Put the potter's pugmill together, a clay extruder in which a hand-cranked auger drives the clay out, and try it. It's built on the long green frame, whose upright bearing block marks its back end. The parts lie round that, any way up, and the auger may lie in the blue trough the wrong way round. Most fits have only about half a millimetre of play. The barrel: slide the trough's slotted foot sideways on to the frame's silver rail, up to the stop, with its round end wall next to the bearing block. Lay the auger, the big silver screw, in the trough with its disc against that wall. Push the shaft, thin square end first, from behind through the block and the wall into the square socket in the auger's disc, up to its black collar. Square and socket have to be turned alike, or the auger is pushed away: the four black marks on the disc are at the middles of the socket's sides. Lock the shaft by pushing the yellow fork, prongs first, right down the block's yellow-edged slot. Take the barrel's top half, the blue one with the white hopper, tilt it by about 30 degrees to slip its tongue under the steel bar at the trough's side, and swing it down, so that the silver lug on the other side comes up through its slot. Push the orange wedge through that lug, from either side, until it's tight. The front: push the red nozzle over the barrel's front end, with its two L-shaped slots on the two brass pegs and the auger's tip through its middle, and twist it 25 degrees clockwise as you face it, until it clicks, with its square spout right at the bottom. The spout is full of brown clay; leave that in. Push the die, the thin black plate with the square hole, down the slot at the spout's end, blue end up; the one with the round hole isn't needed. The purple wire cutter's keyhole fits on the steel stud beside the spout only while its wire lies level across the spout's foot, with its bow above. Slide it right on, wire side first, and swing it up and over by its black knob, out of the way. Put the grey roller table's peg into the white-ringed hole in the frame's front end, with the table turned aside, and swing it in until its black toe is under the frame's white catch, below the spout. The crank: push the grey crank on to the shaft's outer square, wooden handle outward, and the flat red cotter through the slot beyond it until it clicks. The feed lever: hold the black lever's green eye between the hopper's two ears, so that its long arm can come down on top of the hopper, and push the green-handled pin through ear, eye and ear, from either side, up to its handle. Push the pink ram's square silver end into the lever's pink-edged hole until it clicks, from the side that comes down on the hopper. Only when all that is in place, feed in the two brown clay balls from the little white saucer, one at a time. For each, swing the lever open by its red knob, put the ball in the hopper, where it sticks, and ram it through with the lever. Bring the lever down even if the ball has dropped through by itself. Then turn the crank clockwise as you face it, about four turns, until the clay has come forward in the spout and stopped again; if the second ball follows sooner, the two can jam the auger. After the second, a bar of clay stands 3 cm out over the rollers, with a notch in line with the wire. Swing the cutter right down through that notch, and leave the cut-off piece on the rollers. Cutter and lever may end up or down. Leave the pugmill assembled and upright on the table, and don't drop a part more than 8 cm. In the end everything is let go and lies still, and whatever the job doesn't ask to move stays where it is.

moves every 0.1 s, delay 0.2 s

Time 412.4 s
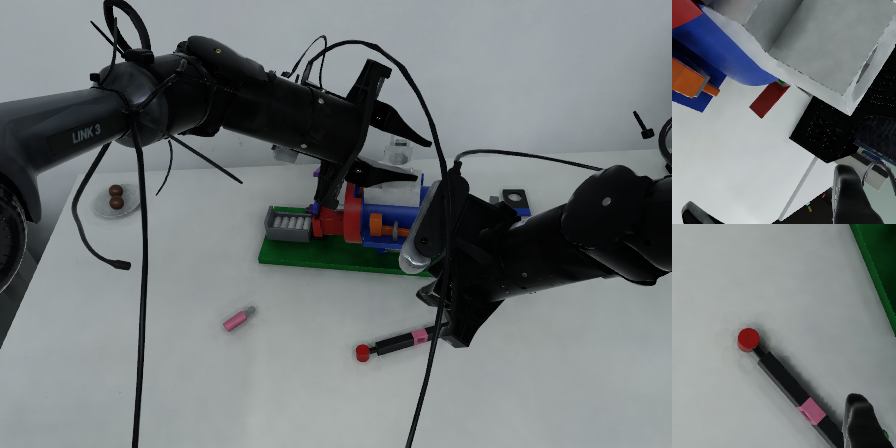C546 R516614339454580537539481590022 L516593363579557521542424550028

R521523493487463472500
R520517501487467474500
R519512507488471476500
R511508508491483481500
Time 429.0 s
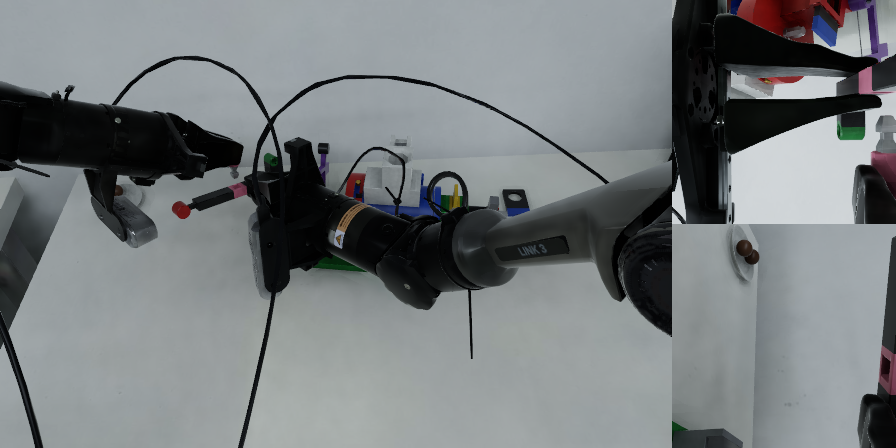C546 R470602368426516566503404526009 L469591368570555546436519575011

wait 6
L501503499
L501505498
L501507497
L500510496498499500490
L500511496
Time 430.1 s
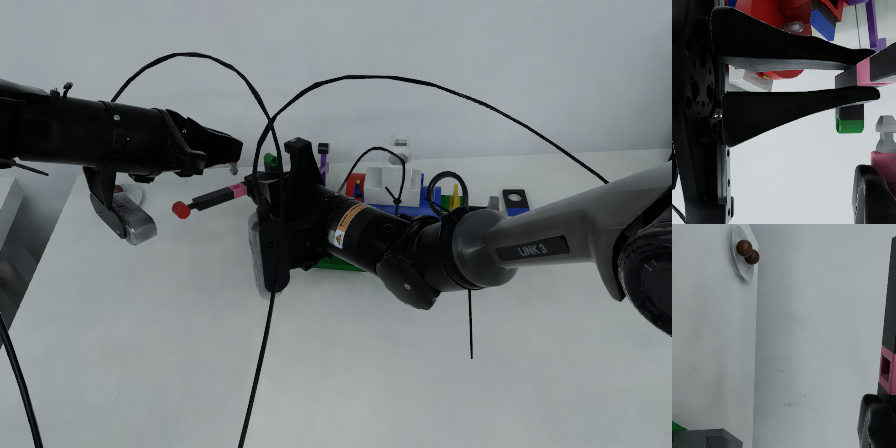C546 R470602368426516566503404526009 L469590368570555546436518575011

L500510496
L501509496
L501509496
L501509496
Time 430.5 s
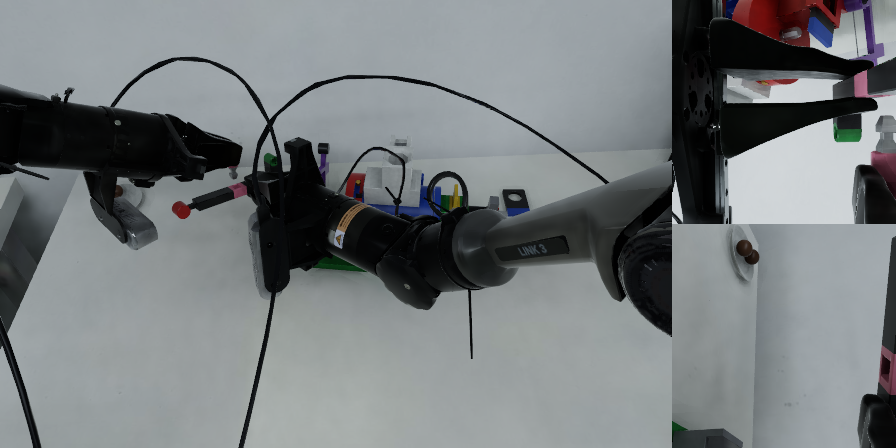C546 R470602368426516566503404526009 L468592368569555547436518574011

L501508497
L501507497
L501506497
L501507497
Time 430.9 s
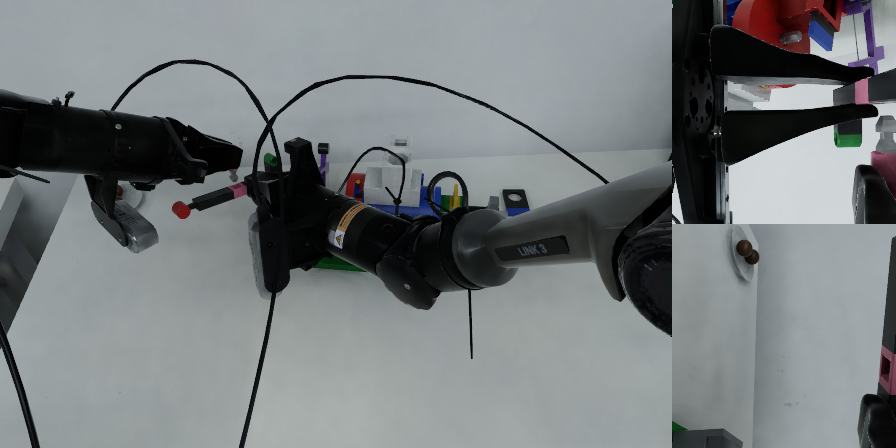C546 R470602368426516566503404526009 L468592368569555547436518574011

L501507497
L501505498
L501504498
L501503499
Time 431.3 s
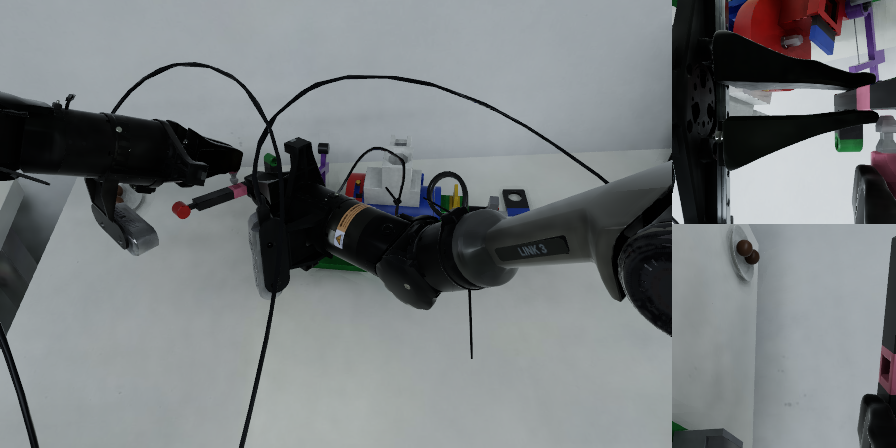C546 R470602368426516566503404526009 L468593367569555547435519574011

L501502499
hold
hold
L501499500
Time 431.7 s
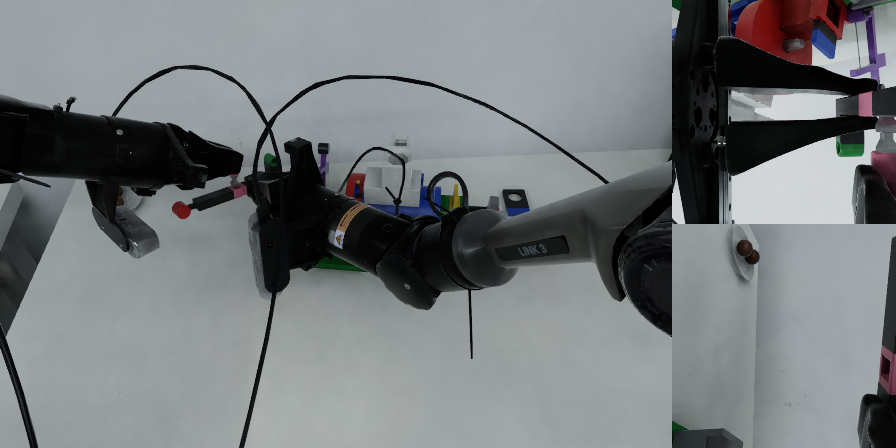C546 R470602368426516566503404526009 L469593367569555546435519574011

L502497500
L502499500
L501501500
hold
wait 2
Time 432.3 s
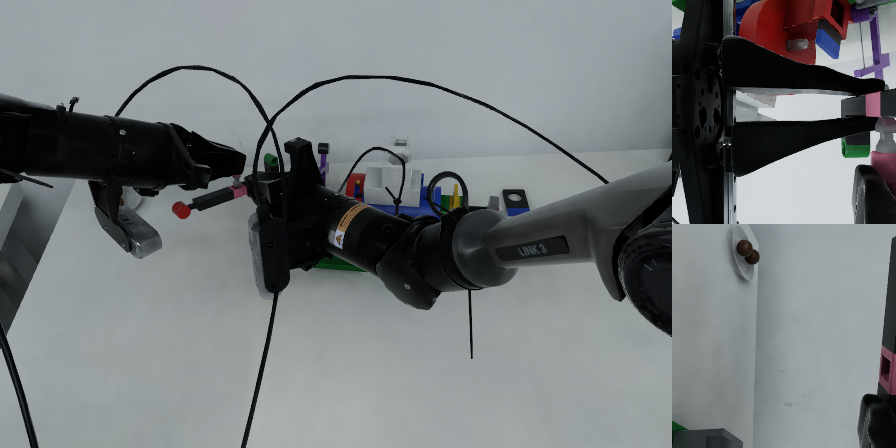C546 R470602368426516566503404526009 L469594367569555546436519574011

hold
L499502500
L499504499
L499506499
L499506499
L499504499
L499503499
L499503499
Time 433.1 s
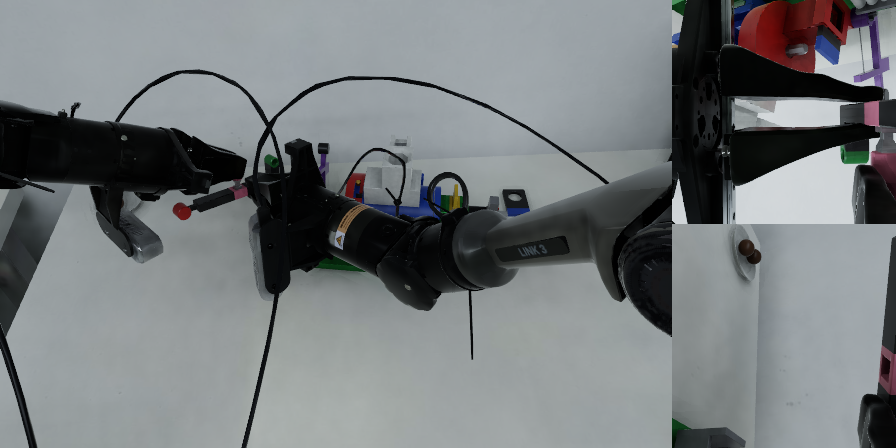C546 R470603368426516566502404527009 L469595367569555546436519574011

L499503499
L499502499
L499502499
L499502499
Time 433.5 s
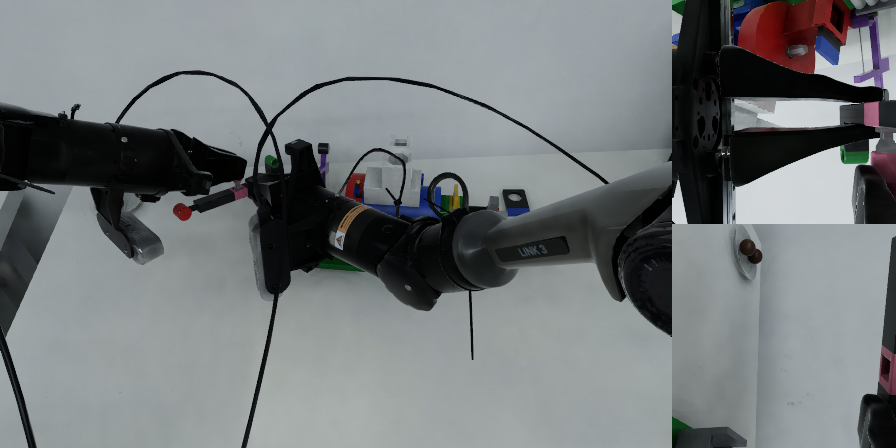C546 R470603368426516566502404527009 L469595367569555546435519574011

L499502500
L499502500
hold
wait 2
L500501499
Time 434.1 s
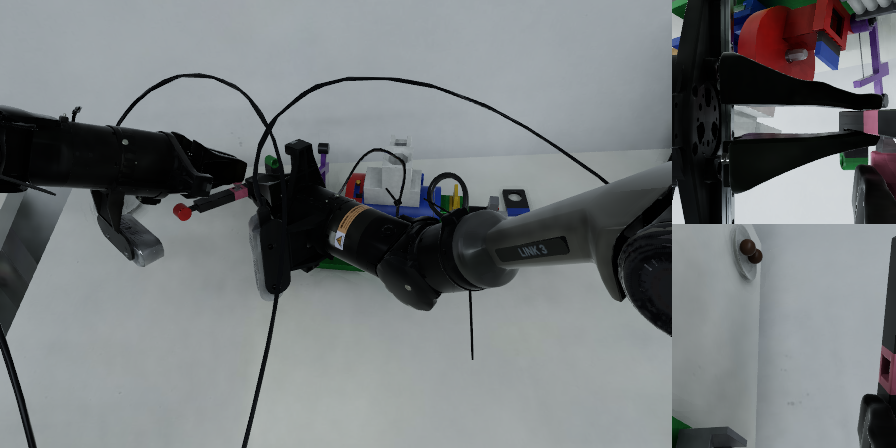C546 R470603368426516566502404527009 L469596366569555546435519574011

L500503499
L500506498
L500507497
L500507498
L500506498
L499506498
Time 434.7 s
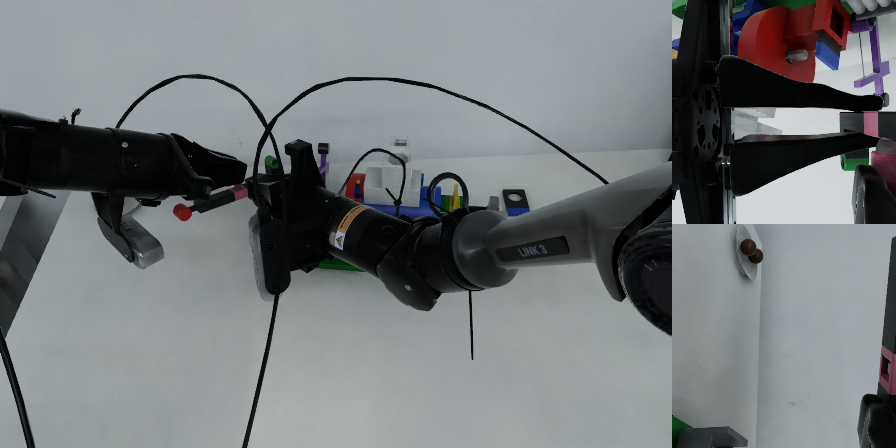C546 R470603368426517566502404527009 L469596366570555547436518574011

L499506498
L499505499
L500505499
L500505499
L500504499
L500503499
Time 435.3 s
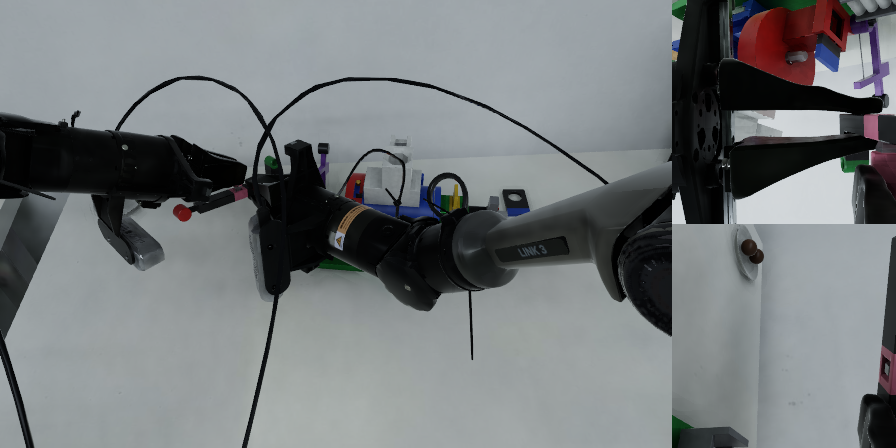C546 R470603368426517565502404527009 L469597366570555547436519574011

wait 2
L500497501
L500495501
L501492502
L500490502
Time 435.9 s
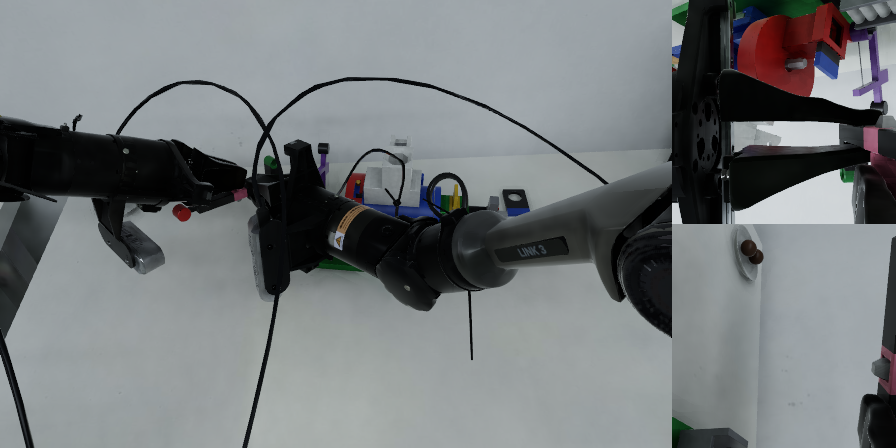C546 R470603368426517565502404527009 L469598366569555546435519574011

L501490503
L501491502
L501491502
L501491502
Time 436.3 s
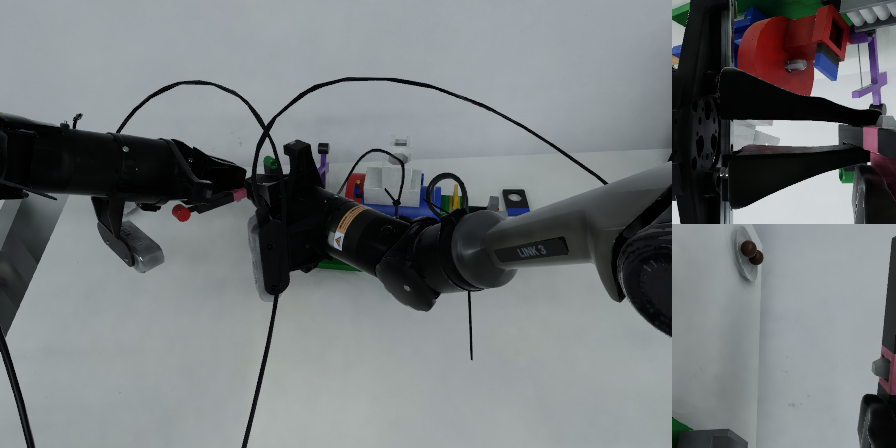C546 R469603368426516565502404527009 L469598366569556546435520573011

L501491502
L501491502
L501491502
L501492502
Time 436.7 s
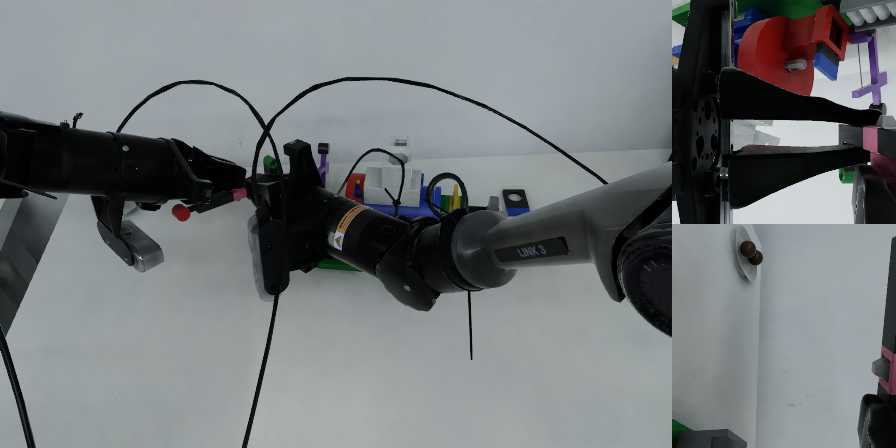C546 R469603368426516565502404527009 L469597366569556546435520573011

R500502500 L501494501
R501503500 L501495501
R501504500 L501496501
R501504499 L501497501
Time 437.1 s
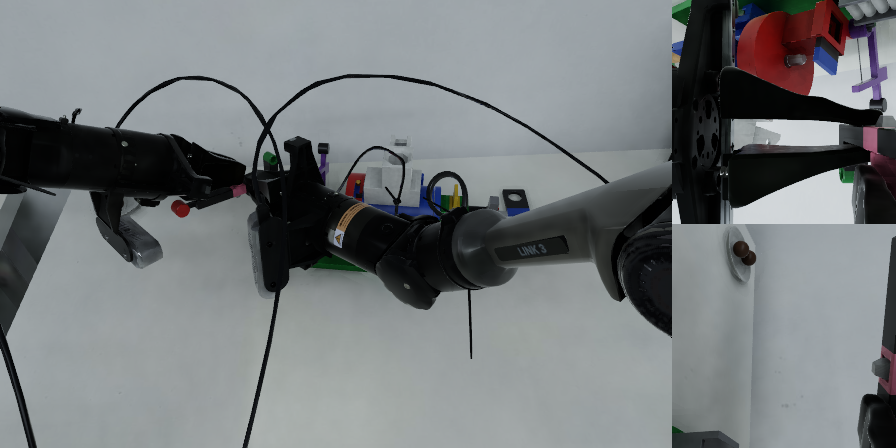C546 R469602368426515566503403526009 L469596366569556546435519574011

R500504499 L501497500
R501504499 L500498500
R501504499
R501504499
R501504499
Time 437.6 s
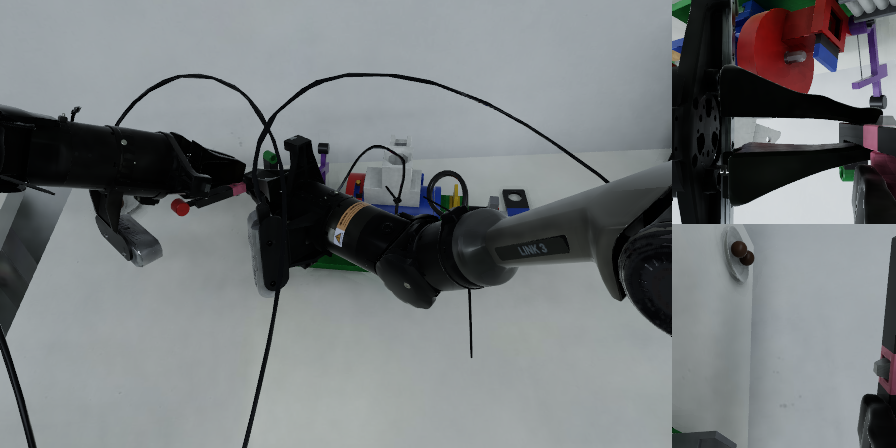C546 R469602368426515566504403525009 L469596366569556546435519574011

R501504499
R501504500
R501504500 L500500500500500500514
R500503499 L500500500500500500513
R500503499 L500500500500500500510
R500502500
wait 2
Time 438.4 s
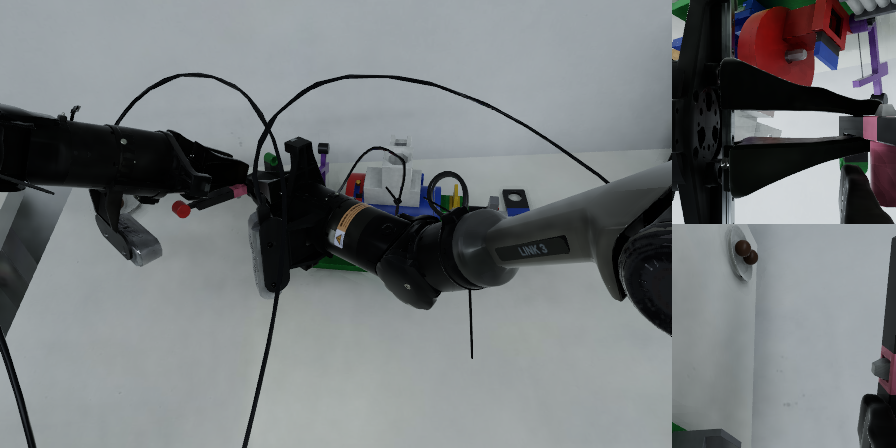C546 R470602368426516566503404526009 L469596366569556546436519574023

L496498498
L492495495
L486490491
L481489488
L484495489
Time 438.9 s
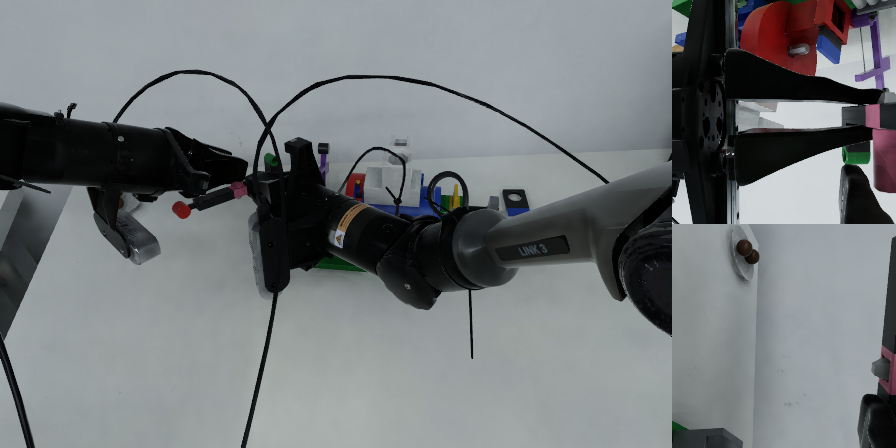C546 R470602368426516566503404526009 L468594366570555546436519575023

L491502492
L496507494497500501500
L497508495497500501500
L498508495
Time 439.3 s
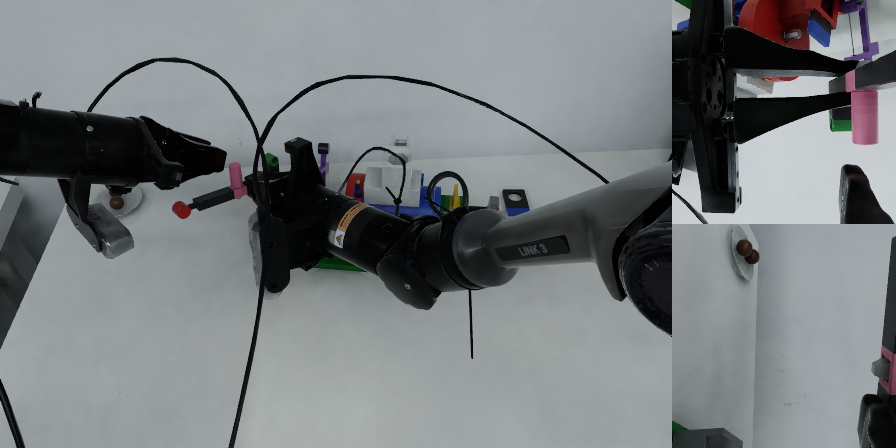C546 R470602368426516566503404526009 L464589364570554547436517575023

L498507495
L498506497
L498503498
L499501499
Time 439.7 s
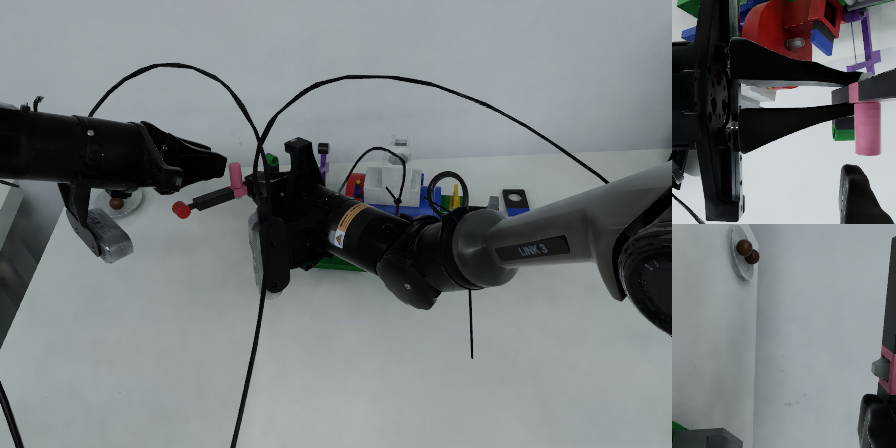C546 R470602368426516566503404526009 L464591363570555546436518575023

L499501500
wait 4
R506507497496500500491
R513514493492500499491
R527520482486499498491 L501500500505504504500
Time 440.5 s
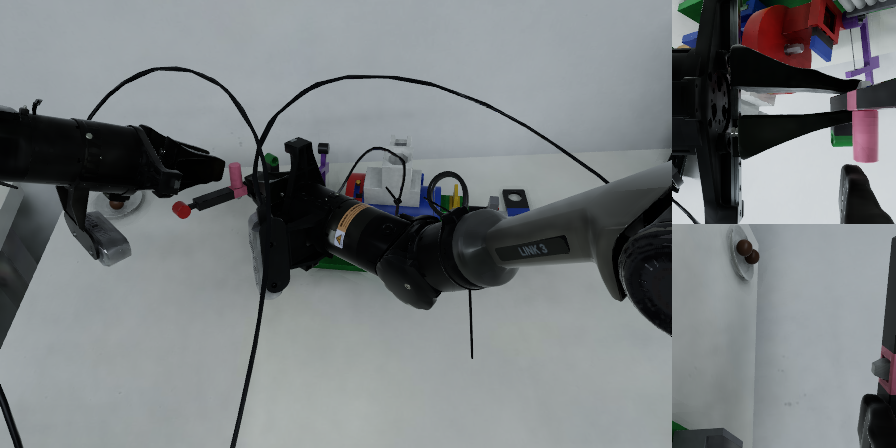C546 R470602368426516566503404527009 L464591363569556546436519574023

R538521472482499497491 L503500500510508508500
R548512461481499497491 L504499497518515517500
R551505453482498497491 L505498495524520524500
R552499446484498498491 L506495491528523529500
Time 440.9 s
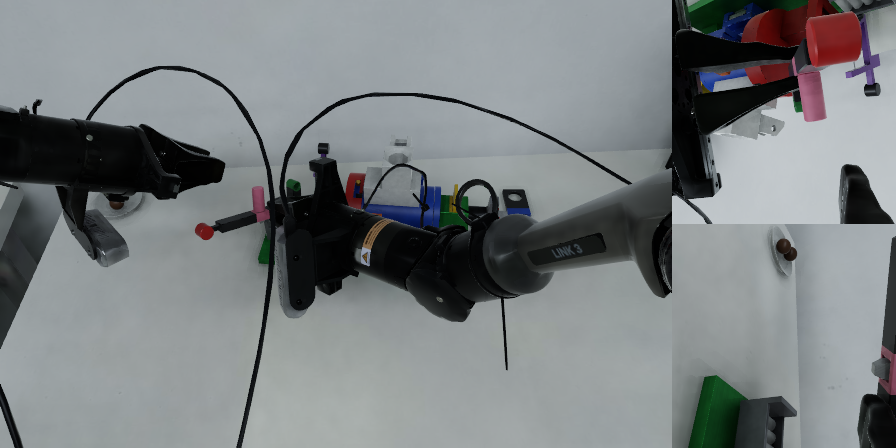C546 R478608361426527562501409541009 L464591363569556545439512578023

R552498442484499498491 L505494489529524532500
R553503442483501498491 L503493487529525533500
R554508443481503499491 L502493486529525533500
R553514464480508503491 L499492486529525533500
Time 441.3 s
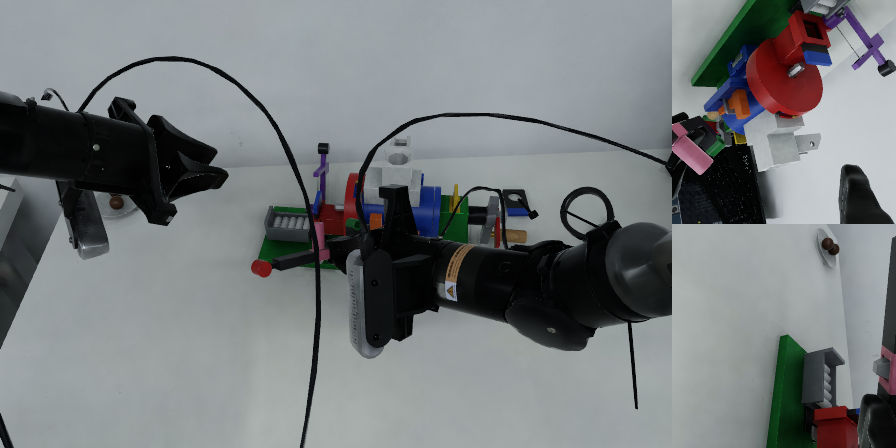C546 R494606344426539555499418558009 L466590359563563545463473589023

R551518484479512506491 L498491486529524533500
R540516498483511506491 L495489487529524534500
R528511501487509505491 L494488487529524534500
R513505499493504503491 L492487488528524535500
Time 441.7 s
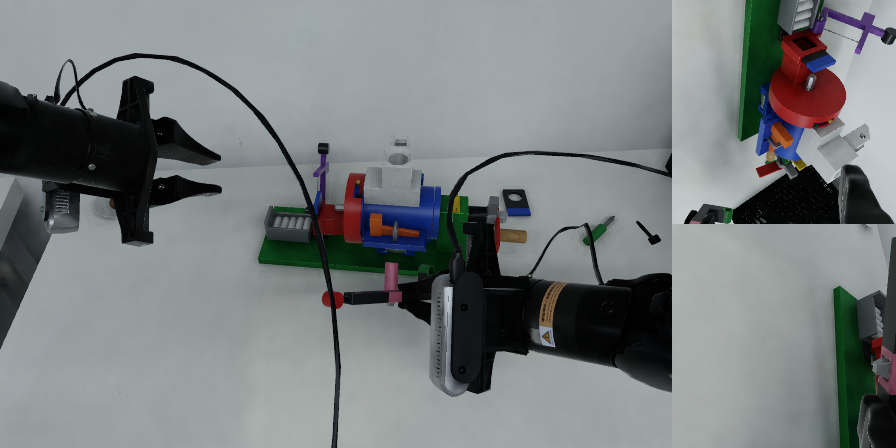C546 R512610334431549553508433574009 L466587353554570548504441581023

R505502497497501502491 L492486488528523535500
R502501496 L491485489528523535500
R502501496 L489485490528523536500
R502501496 L482486492526521538500
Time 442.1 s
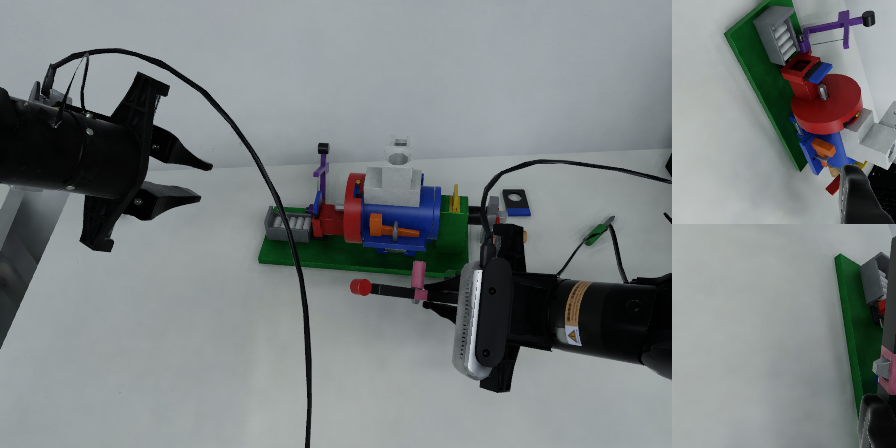C546 R516612335432551553515440578009 L463583348542572555547431554023

R502501496 L476487494525518541500
R501500497 L474485497525517542500
L475482499525517541500
L481479501525518540500
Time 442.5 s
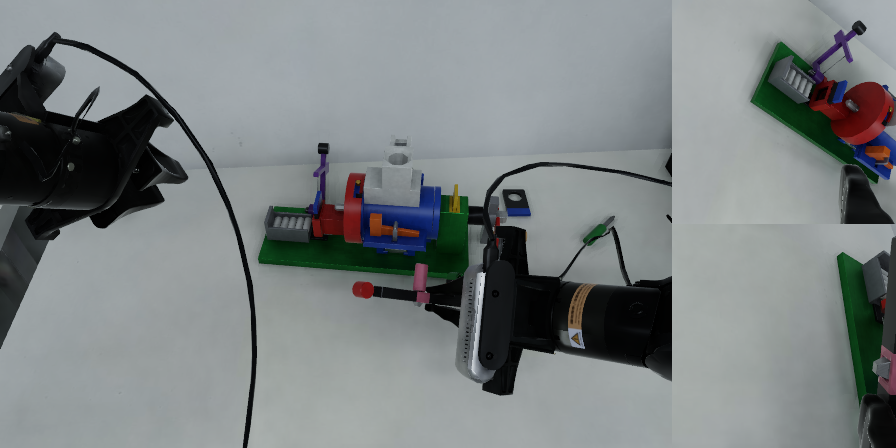C546 R517612334432552552515440579009 L457580344527571565582448523023

L487477502525520539500
L495477503524522539500
L501477503523524539500
L504482503517518526500
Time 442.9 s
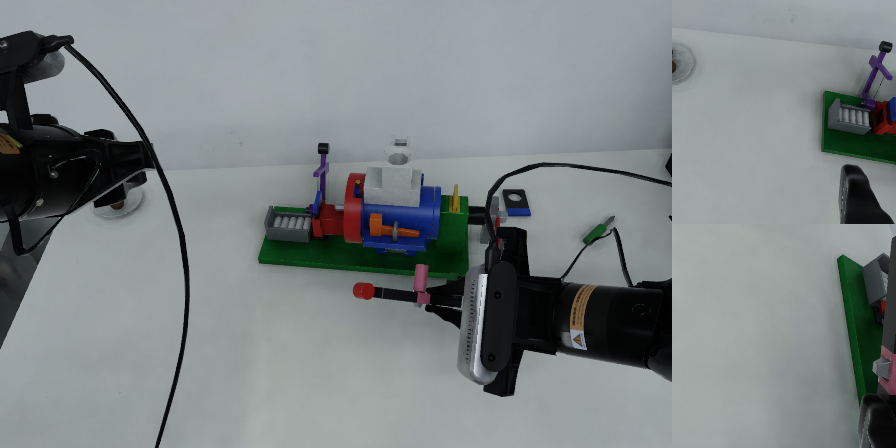C546 R517612334432551552515440579009 L450575343512562577599487495023

L505488503511511514500
L506492502506505504500
L505494502504502500500
L505494502503502500500
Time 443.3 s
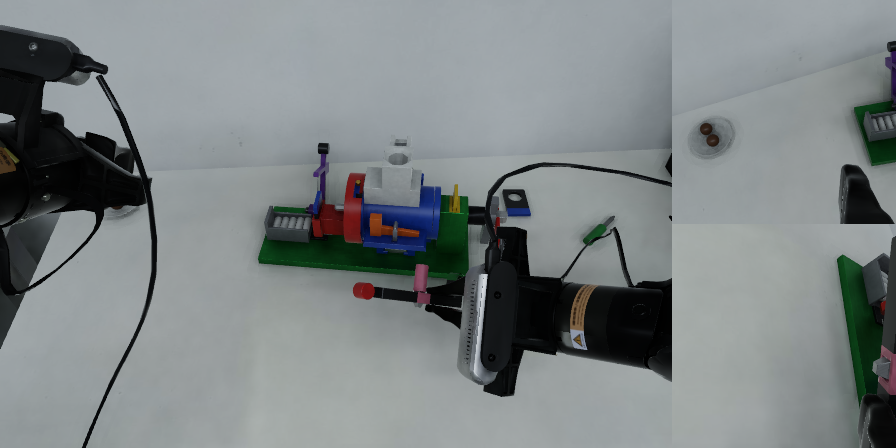C546 R517612334432551552515440579009 L449571343510554584596517478023

L505494502503502499500
L504495502503502500500
L503496502
L502498501
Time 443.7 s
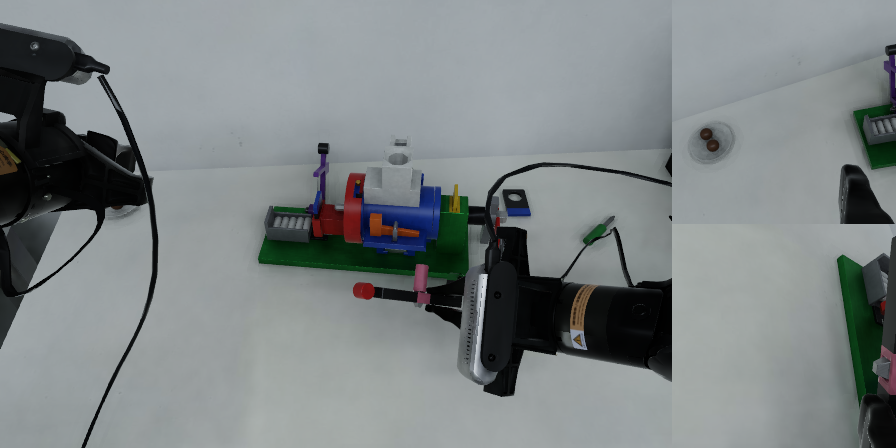C546 R517612334432551552515440579009 L450571344511552584596518477023

hold
hold
L505497500505508511505
L509494500511516523505
L515494500515523533500
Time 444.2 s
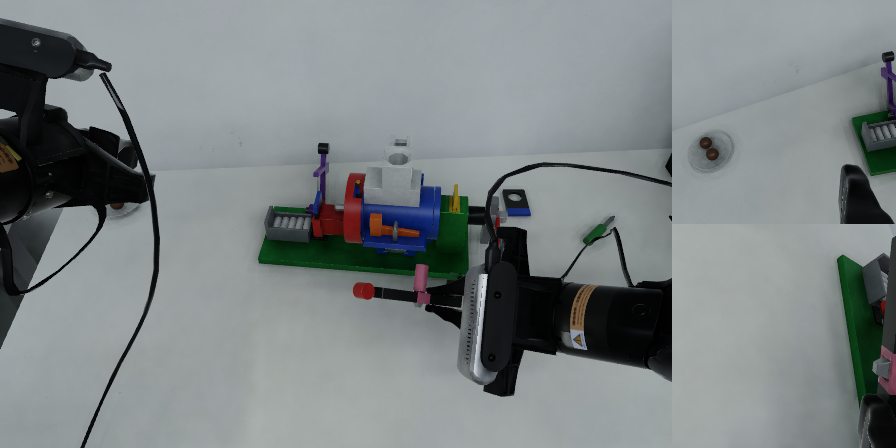C546 R517612334432551552515440579009 L450570344512551585595519476024

L519495501516526537500
L523498503516527538500
L524500504517527538500
L526504507517527538500
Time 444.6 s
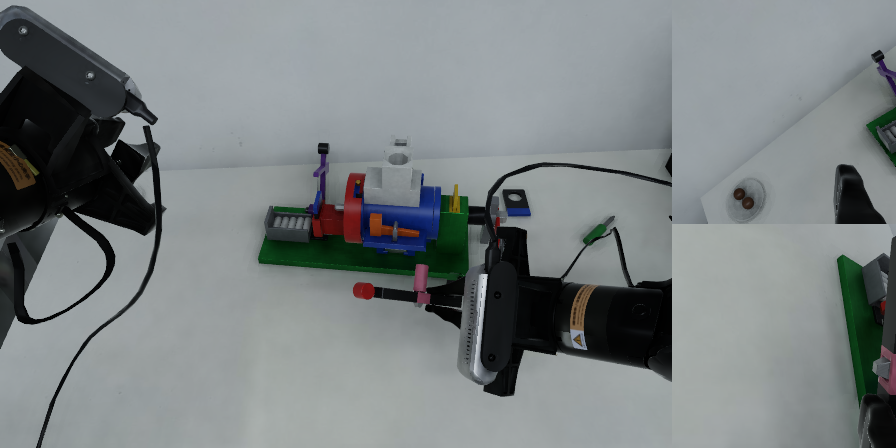C546 R517612334432551552515440579009 L456568344518543589575552460027

L527508508517527539500
L528511510518526539500
L528513510519525538500
L530515510520526537500
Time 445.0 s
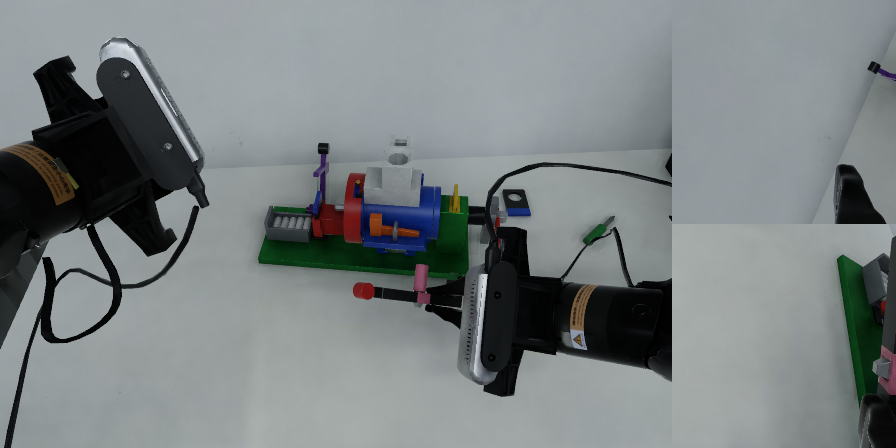C546 R517612334432551552515440579009 L464567346529535589533584457027

L532517508520526537500
L537523502518528534500
L541528496518531533500
L540533488514532529500
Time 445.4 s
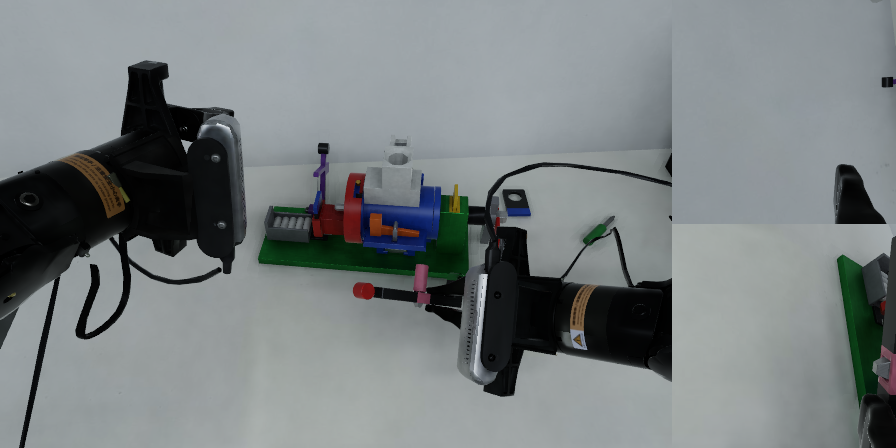C546 R517612334432551552515440579009 L474570349543530585486595474027

L538536483511531526500
L533537479507529522500
L528537477506528520500
L523536476507527518500
